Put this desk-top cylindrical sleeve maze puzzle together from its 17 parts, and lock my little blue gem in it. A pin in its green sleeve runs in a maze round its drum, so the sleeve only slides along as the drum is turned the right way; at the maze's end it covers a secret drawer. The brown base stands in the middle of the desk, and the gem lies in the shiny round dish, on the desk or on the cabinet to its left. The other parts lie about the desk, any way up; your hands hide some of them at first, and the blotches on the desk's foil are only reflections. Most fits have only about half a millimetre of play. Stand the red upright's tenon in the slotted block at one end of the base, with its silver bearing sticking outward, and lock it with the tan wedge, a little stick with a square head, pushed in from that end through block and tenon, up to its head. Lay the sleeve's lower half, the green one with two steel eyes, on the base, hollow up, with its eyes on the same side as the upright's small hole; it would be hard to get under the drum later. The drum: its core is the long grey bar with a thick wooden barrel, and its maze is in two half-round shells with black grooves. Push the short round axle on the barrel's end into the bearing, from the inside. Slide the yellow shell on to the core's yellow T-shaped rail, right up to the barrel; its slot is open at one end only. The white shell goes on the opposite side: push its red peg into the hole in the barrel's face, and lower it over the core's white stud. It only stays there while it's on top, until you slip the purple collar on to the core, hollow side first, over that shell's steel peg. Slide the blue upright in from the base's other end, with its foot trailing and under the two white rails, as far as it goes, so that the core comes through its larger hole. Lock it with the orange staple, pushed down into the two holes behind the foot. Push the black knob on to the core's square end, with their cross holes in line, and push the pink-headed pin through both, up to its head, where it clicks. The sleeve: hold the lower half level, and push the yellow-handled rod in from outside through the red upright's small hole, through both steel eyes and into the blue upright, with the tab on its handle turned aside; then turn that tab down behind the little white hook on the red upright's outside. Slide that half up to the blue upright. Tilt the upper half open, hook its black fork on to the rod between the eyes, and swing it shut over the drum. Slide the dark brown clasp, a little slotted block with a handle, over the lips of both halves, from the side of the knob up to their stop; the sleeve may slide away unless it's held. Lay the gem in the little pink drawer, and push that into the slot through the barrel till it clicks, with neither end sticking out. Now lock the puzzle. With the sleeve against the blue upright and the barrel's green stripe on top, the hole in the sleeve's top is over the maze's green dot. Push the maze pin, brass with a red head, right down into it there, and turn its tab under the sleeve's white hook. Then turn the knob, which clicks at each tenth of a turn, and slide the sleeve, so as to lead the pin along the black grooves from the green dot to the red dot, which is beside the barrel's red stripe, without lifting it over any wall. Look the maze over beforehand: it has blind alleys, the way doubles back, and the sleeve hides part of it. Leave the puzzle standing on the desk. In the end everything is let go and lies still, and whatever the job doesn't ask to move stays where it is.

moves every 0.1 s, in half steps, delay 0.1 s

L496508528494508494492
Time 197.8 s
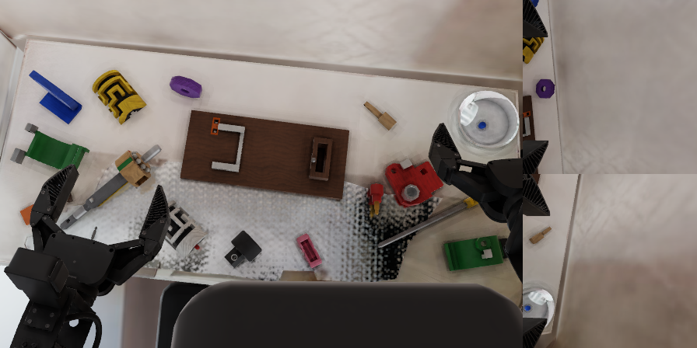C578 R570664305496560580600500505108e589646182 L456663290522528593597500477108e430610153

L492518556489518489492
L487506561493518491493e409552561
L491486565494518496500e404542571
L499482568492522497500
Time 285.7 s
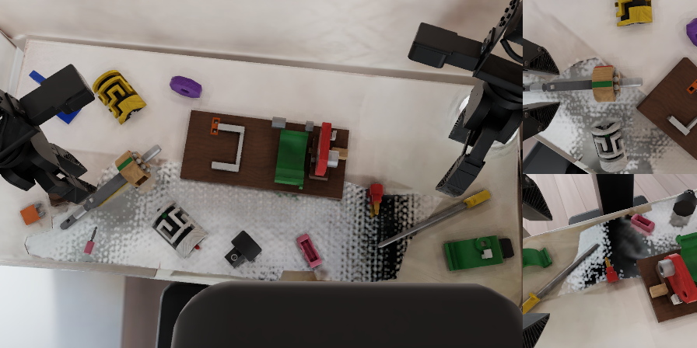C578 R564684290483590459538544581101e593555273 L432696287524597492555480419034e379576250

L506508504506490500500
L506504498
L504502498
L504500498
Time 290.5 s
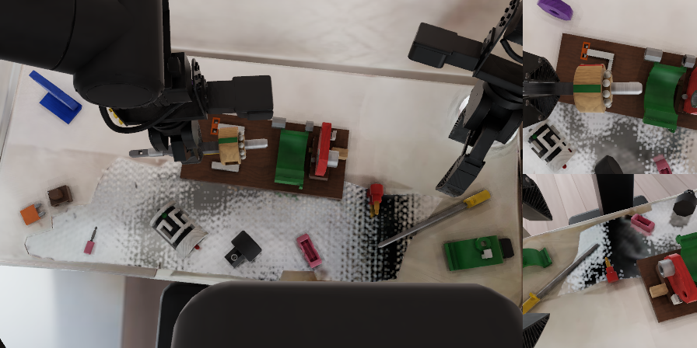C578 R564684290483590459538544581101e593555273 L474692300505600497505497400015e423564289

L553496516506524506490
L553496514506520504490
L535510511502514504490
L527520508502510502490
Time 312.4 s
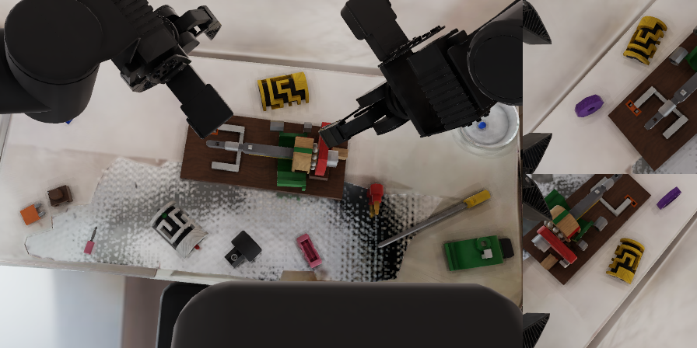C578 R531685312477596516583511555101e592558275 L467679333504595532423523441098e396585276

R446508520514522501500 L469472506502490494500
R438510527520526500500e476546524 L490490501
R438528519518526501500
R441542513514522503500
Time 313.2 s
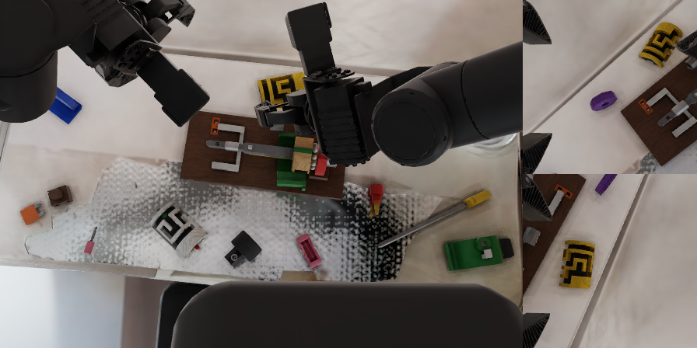C578 R513694322486589543596501529101e581575283 L462675334505594533427527437098e391583270

R482526505504506500500e498554502
R486524501502506500500
R488516503504504500500
R488512503502504500500
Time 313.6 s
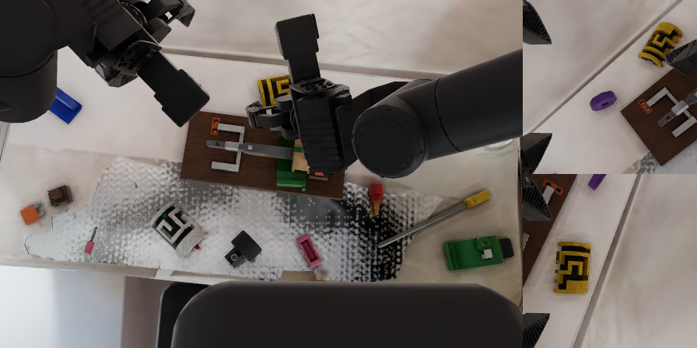C578 R511698324488588547597500524101e580584284 L462675334505594533427527437098e391583270

R490512503502504500500e504532498
R490512503e506536496
R492516499500504502500
R494510502
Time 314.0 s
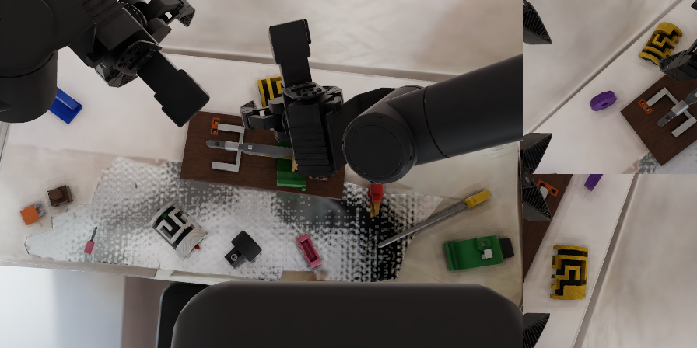C578 R509701324489587548597500522101e579589284 L462675334505594533427527437098e391583270

R494504502
Re504510498
Re504510498
hold
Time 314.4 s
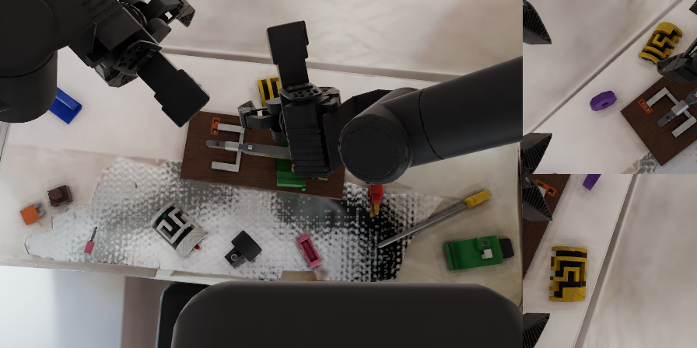C578 R508702325489587549598500522101e579591284 L462675334505594533427527437098e391583270

hold
hold
R501518512502502500500
R500534522
R500538520500502500500
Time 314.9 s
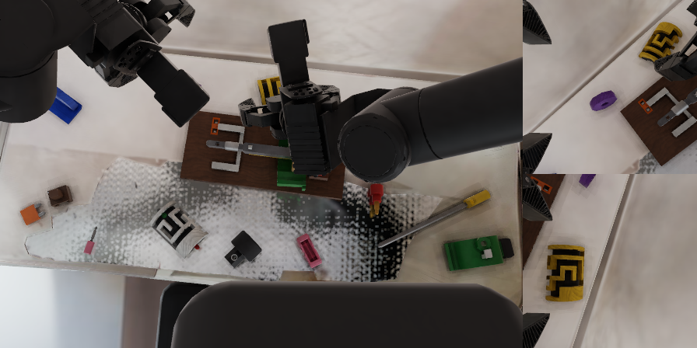C578 R508704327489586550598500520101e579593284 L462675334505594533427527437098e391583270

R501526512
R499522508e502532494
R497522508498502498500e503534492
R497520508
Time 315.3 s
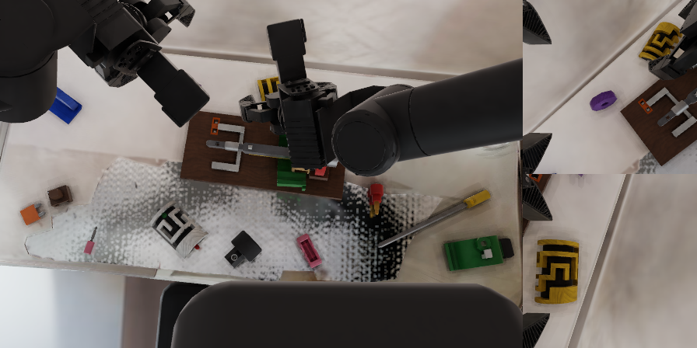C578 R508709330490586549598499520101e577597283 L462675334505594533427527437098e391583270

R496510506
R494508502
R496510502e504520494
R496514504e505524492
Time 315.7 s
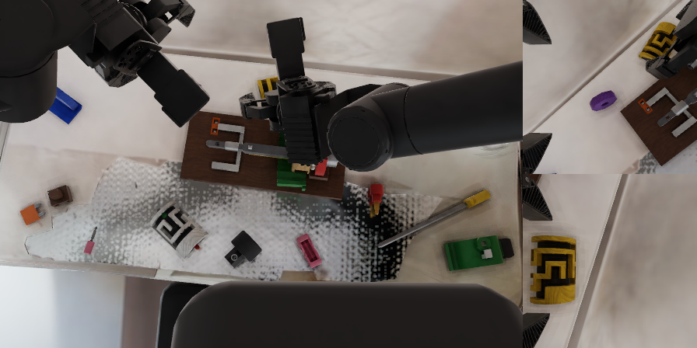C578 R508711331491587549598499519101e577601283 L462675334505594533427527437098e391583270

R498516504
R498512506
R496506502
R496502500
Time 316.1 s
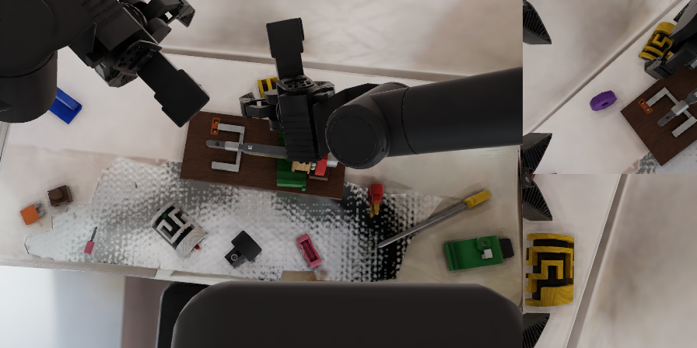C578 R508713332491587549598499518101e577604282 L462675334505594533427527437098e391583270

R496500498500498502460
R496500498500498502460
R498500498500500500460
R498500498500500500460
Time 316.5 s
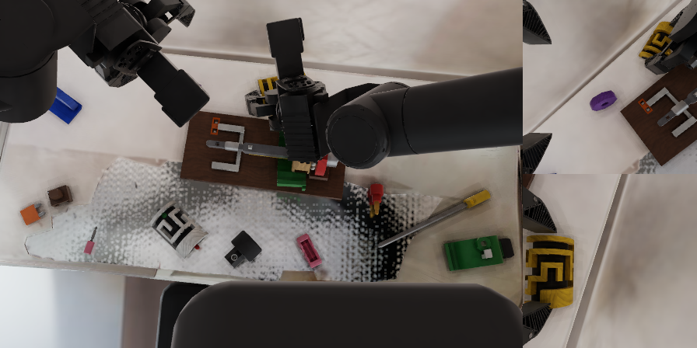C578 R508713332491587549598500519079e577604282 L462675334505594533427527437098e391583270

R496500498500500500460
R496500498500500500460
R496500498
R496500498
R496500498
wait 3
R500454494
R501408488
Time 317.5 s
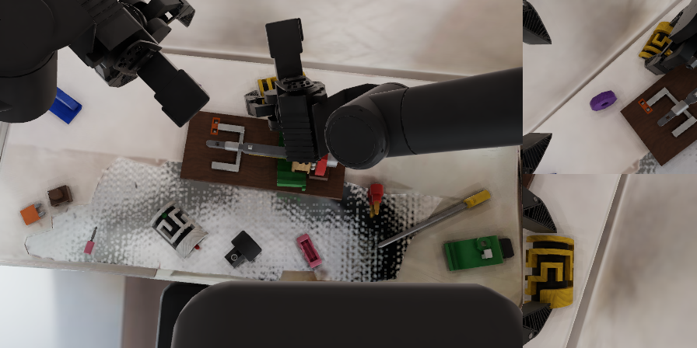C578 R508712331491587549598499519079e578603282 L462675334505594533427527437098e391583270

R498396498510486497490
R498414500519472491490
R502444494519468487490
R504456496519468487490e520470498
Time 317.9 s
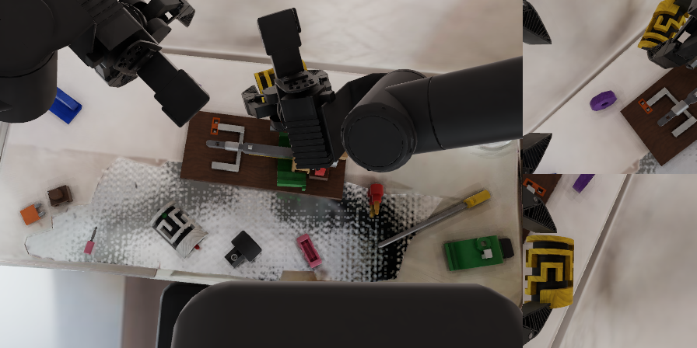C578 R507696329488583554595494531079e583593283 L462675334505594533427527437098e391583270

R506462496519468487490e518474495
R506462496519470487490
R504462498519470487490
R502462498519470487490
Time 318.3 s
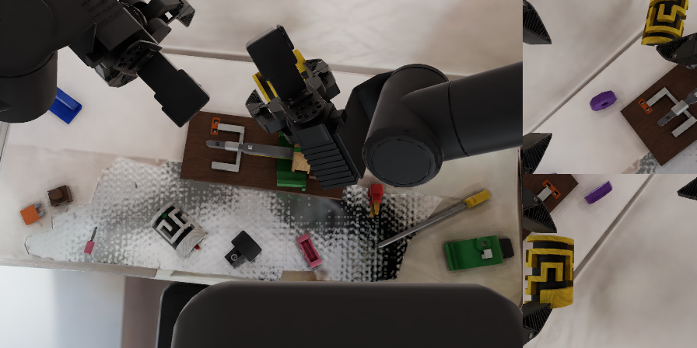C578 R507688328481577562584481550079e585586282 L462675334505594533427527437098e391583270

R504462496519468485490
R504460496519468485490
R504462498519470487490
R504464498519470487490
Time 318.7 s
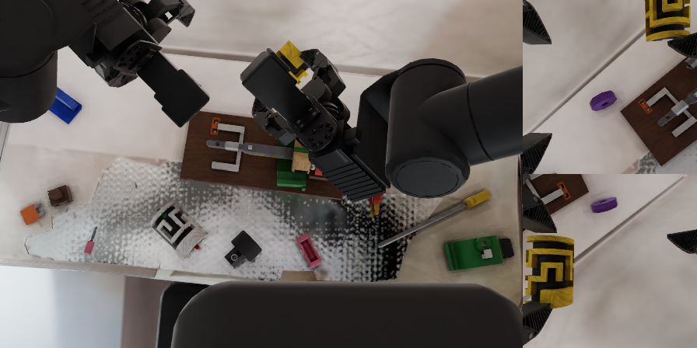C578 R506680327473570566569466564079e587579282 L462675334505594533427527437098e391583270

R504472496519468487490
R504476496519468487490e513476493
R506484496519470485490
R506486496519470487490
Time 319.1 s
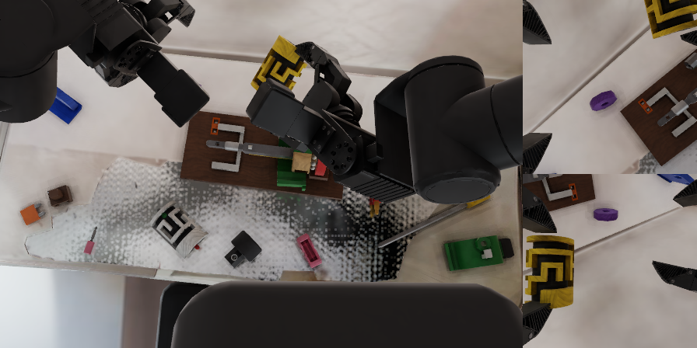C578 R505675325463563568549451572079e588573281 L462675334505594533427527437098e391583270

R504492496519470487490
R506498496519470485490
R504500494519470485490
R504500494519470485490
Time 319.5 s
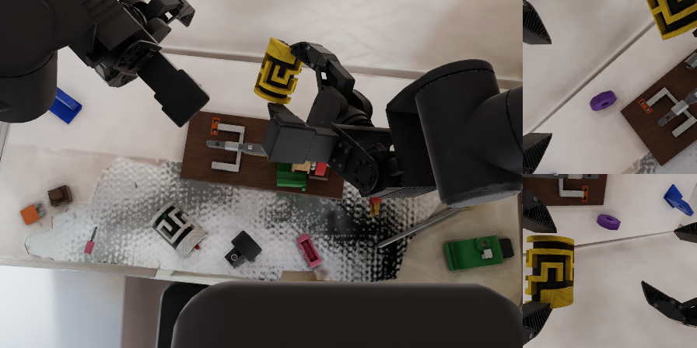C578 R505673324453557567528437573079e589570280 L462675334505594533427527437098e391583270

R504502494519470485490
R504502496519470485490
R506502498519470487490
R506500500519468487490e506492496
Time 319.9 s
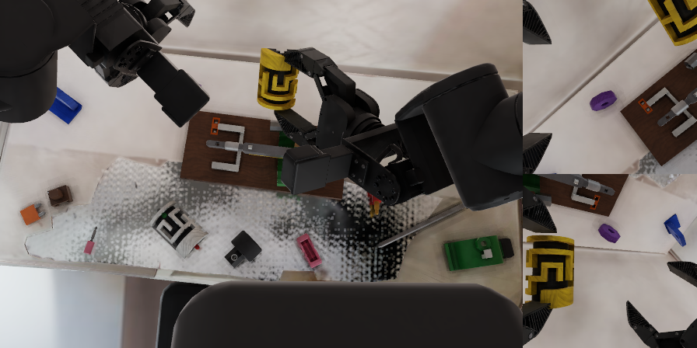C578 R504673322442552563506426567079e587568280 L462675334505594533427527437098e391583270

R506500498519470485490e506492496
R508498503521472486490
R506500500519470487490
R506502500519470487490
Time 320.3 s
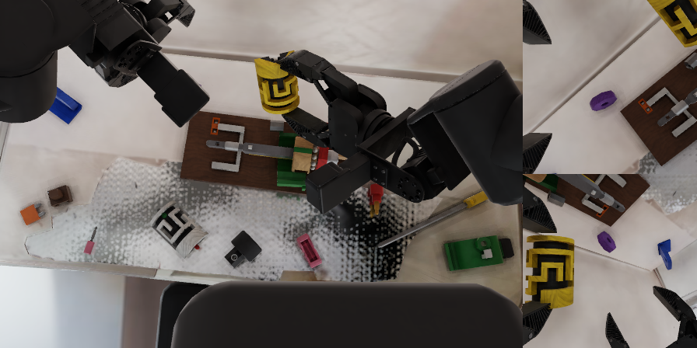C578 R504673320433550555484418555079e587566280 L462675334505594533427527437098e391583270

R506500500521470486490
R504500498521470486490e510496495
R502498500519470485490e519500493
R506498504519472489490
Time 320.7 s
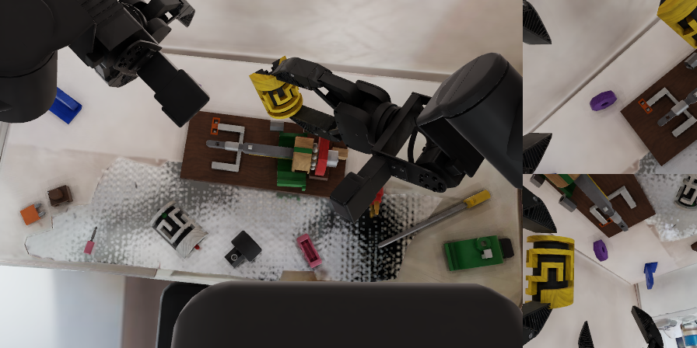C578 R504674318426549545465414537079e585564280 L462675334505594533427527437098e391583270

R502498502521470490490
R506500500521470486490
R502498500519470485490e512496495
R502498502521470488490e525502492
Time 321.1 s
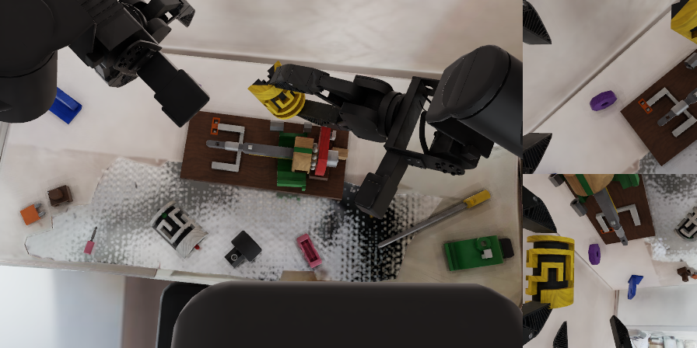C578 R504674316421551534452414516079e584563280 L462675334505594533427527437098e391583270

R503494508512486495490
R502498506
R502496504
R502496506
